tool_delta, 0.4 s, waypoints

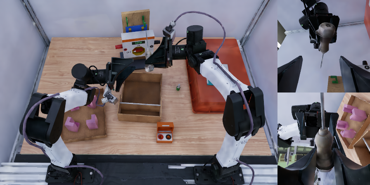R 33 662 534, -98 15 9, 17 93 33, 29. L -38 665 515, 99 -10 -2, 10 97 24, 66. Camera 947, -1 86 51, 100 1 0

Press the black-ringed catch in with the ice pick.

R498488499506500496471 L469492516502501514501
